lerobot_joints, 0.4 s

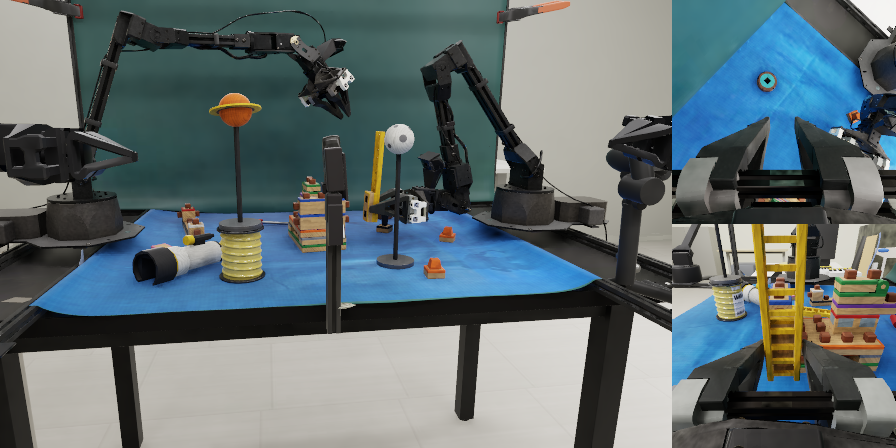R joints -3 36 68 -9 -106 -3, -13 -115 88, -10 99 4, 99 10 1, 31. L joints 21 20 -22 -1 49 -21, 207 -88 286, 23 -64 -73, -78 -57 25, 18. Camera -979 107 274, 96 -14 -22, -15 -99 0
{"right_j1.pos": -2.8, "right_j2.pos": 35.9, "right_j3.pos": 68.0, "right_j4.pos": -8.8, "right_j5.pos": -106.0, "right_j6.pos": -2.8, "right_grip.pos": 54, "left_j1.pos": 20.7, "left_j2.pos": 19.7, "left_j3.pos": -21.8, "left_j4.pos": -1.2, "left_j5.pos": 49.3, "left_j6.pos": -20.5, "left_grip.pos": 32}

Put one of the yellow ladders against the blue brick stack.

{"right_j1.pos": -2.5, "right_j2.pos": 37.3, "right_j3.pos": 69.2, "right_j4.pos": -9.5, "right_j5.pos": -106.5, "right_j6.pos": -2.5, "right_grip.pos": 35, "left_j1.pos": 20.7, "left_j2.pos": 19.7, "left_j3.pos": -21.8, "left_j4.pos": -1.2, "left_j5.pos": 49.3, "left_j6.pos": -20.5, "left_grip.pos": 33}
